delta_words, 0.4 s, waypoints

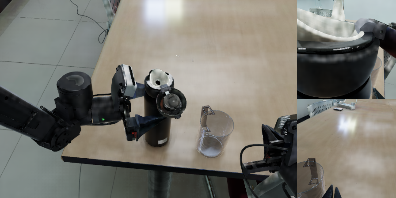R 237 442 310, -17 19 97, 99 0 17, 0. L 21 462 400, 97 7 22, 22 0 -98, 74. Camera 599, 0 75 67, 100 0 0

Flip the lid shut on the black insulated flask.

R right 0 L away 2 ccw 1 close 49
